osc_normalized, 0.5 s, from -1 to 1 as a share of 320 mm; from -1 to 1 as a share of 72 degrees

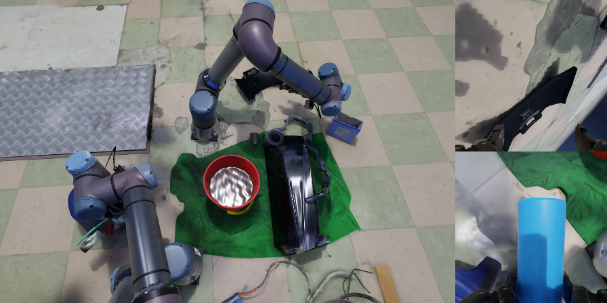R -219 -157 178, 15 -16 -98, 81 -54 21, 53. L 389 540 109, -74 44 -50, -66 -36 66, 83. Camera 179 -367 1136, -4 45 -89, 100 9 0

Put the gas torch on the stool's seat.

[-0.348, 0.121, 0.005, -0.010, 0.033, -0.038, 0.71, -0.169, -0.277, 0.008, 0.140, -0.337, 0.232, -0.96]
